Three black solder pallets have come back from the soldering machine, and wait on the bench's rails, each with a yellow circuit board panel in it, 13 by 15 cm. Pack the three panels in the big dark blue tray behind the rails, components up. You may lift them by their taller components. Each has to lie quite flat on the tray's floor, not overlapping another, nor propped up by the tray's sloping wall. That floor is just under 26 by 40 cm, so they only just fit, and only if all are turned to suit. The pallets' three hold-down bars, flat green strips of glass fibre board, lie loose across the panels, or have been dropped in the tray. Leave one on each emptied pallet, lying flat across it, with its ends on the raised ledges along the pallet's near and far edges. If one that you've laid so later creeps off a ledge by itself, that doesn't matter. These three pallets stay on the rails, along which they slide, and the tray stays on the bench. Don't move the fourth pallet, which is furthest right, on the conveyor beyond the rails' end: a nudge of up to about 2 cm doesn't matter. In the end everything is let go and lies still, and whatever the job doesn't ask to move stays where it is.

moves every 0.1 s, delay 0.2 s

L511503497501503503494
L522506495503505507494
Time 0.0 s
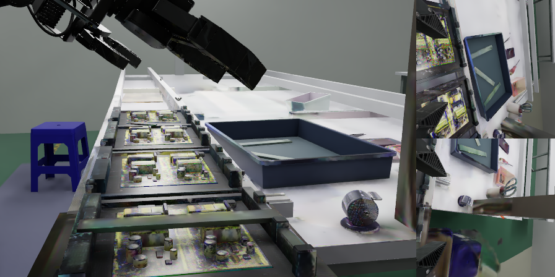C512 R517514376578558523530498404108e403499327 L464517510580559491490498401108e341478479

L532504492504507507489
L535503491504508507491e546522565
L535503492504508507488e555518563
L534504494505508508492
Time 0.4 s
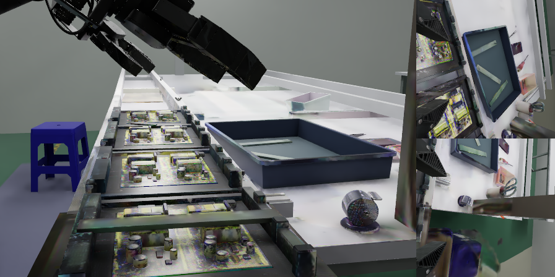C512 R517514376578558523530498404108e403499327 L473521508572568488484500401100e351485494

L535504493504508508488
L536503493504508507492
L536503493504507507488
L534504494504507508491
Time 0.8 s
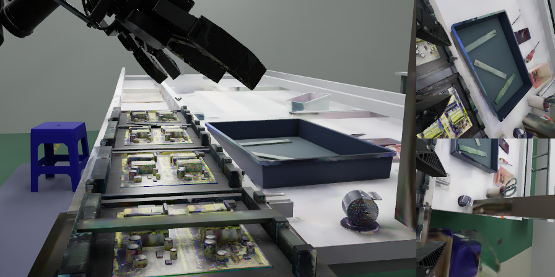C512 R517514376578558523530498404108e403499327 L485524504561578484473502404087e376490516

L535505499505507510488e565464545
L536505501505507509492e563466532
L534506497505507508488
L533506495505507509492
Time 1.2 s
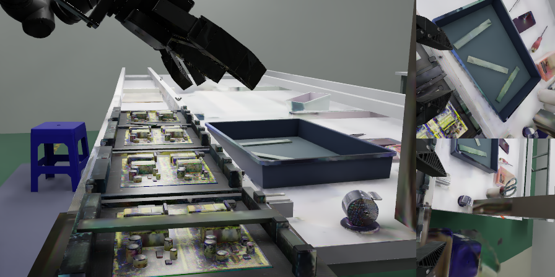C512 R517514376578558523530498404108e403499327 L498527501549586483462503407074e400481532

L533505494504507509488e558471505
L534504498505506508492
L533506497505506508489
L532508493504507508493
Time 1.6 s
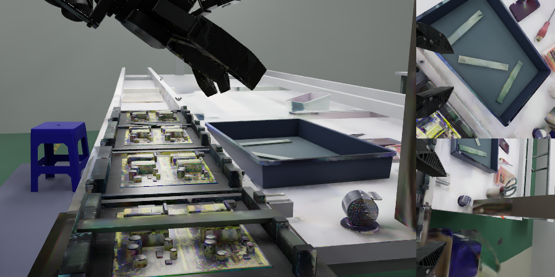C512 R517514376578558523530498404108e403499327 L511530499535592483453502412062e424471536

L531511494504506506492
L528514495503505505495
L516509497502503504500
L512509499502501502500e517485494
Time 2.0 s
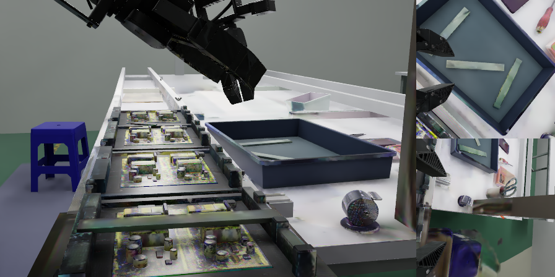C512 R517514376578558523530498404108e403499327 L524535496524596485445501416052e442463531

L513511499501501502500e516486493
L513511501502502502500
L511508499502502502500
L508507498
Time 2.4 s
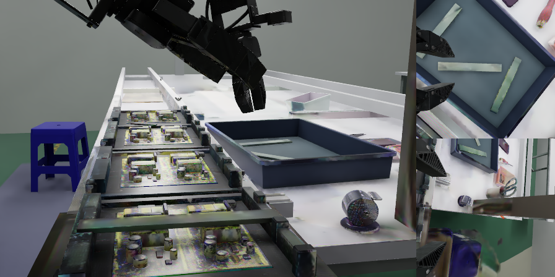C512 R517514376578558523530498404108e403499327 L529540495520597486443500418050e449459528

L506506499
L505506500
L504505499e506492497
L504504499500501501500e507490497
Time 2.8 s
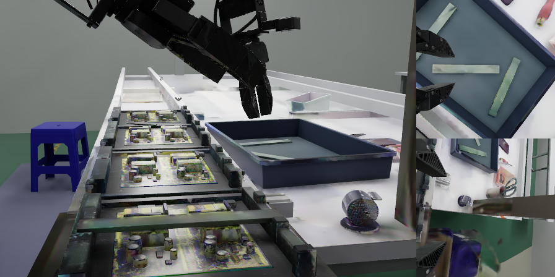C512 R517514376578558523530498404108e403499327 L532542494518598487442500419050e453458525

L505502503
L504503500
L503503499
L502502499
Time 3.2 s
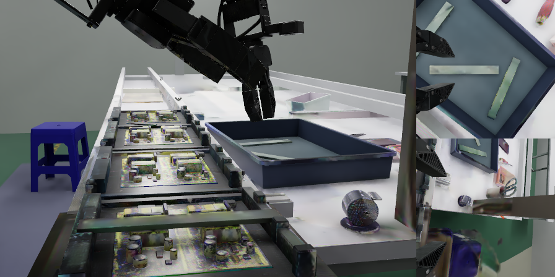C512 R517514376578558523530498404108e403499327 L534544494517598487441500419050e455456524

hold
hold
hold
L504510497
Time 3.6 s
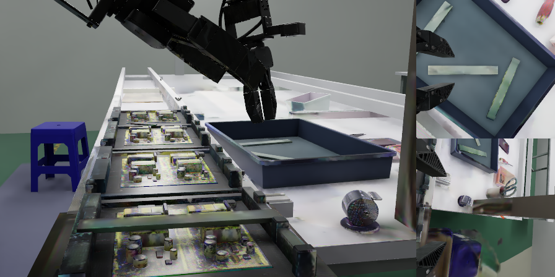C512 R517514376578558523530498404108e403499327 L534545494517598487441500419050e456456523

L507519494
L507526492
L507526493
L503517496
L501514498
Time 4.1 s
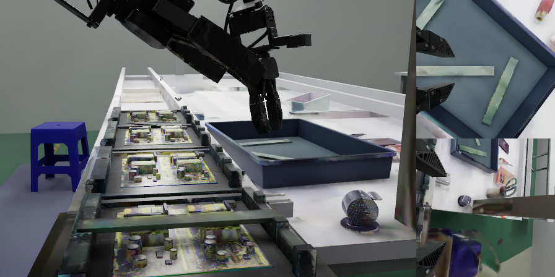C512 R517514376578558523530498404108e403499327 L538552492518598487441500419050e458459519

L502515498
L501515497
L500512498
L500508499
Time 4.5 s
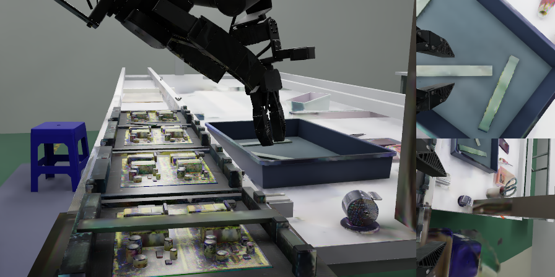C512 R517514376578558523530498404108e403499327 L539558490517598487441500419050e460461515

L499507499
L499507500
L499507500
L499507500
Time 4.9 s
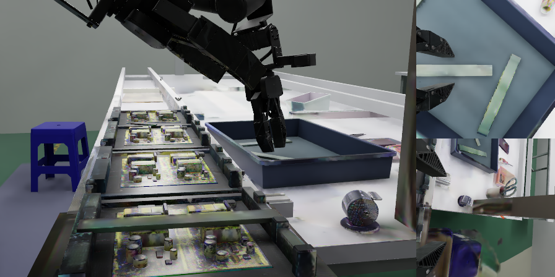C512 R517514376578558523530498404108e403499327 L540561490517598487441500419050e460463514

L499506499
L499507500
L499505500
L498502500500499501460
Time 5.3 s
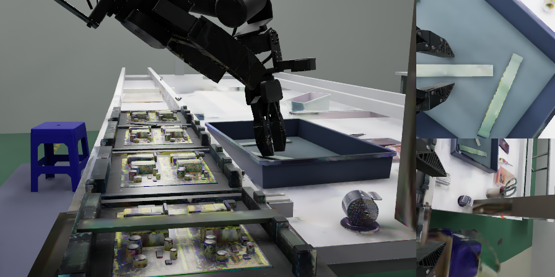C512 R517514376578558523530498404108e403499327 L540563490517598487441500419050e460464513

L499501499500500501460
L500500499500500500460
L501500500500500500477
L500500500500500500477
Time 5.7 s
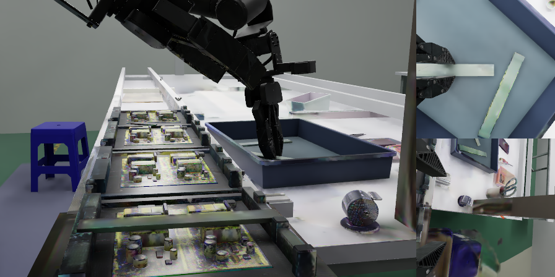C512 R517514376578558523530498404108e403499327 L539564490517598487441499419024e461464512

L500500501501500500477
hold
hold
hold
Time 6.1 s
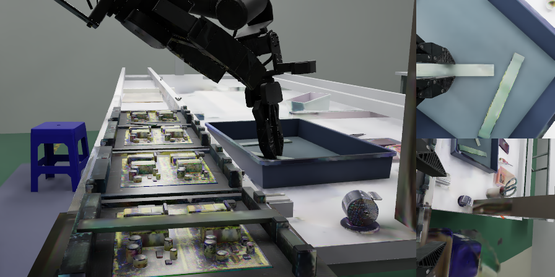C512 R517514376578558523530498404108e403499327 L540564490517598488441500419024e461464512

hold
L500494501500496500490
L501487502500492500490
L503490502499487499490
L502497504499483499490
L499502503499482501490
